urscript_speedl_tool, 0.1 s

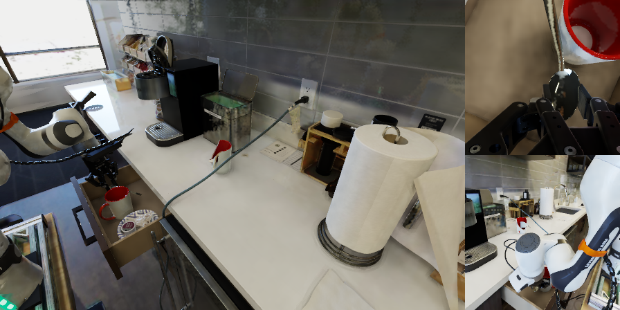R -517 639 729, 33 92 -19, -41 -4 -91, 33. Camera 749, 0 55 84, 100 0 0

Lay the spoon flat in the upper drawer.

speedl(in_tool([-0.006, -0.001, 0.092, 0.01, 0.00, -0.03]), a=5)
rq_move(255)
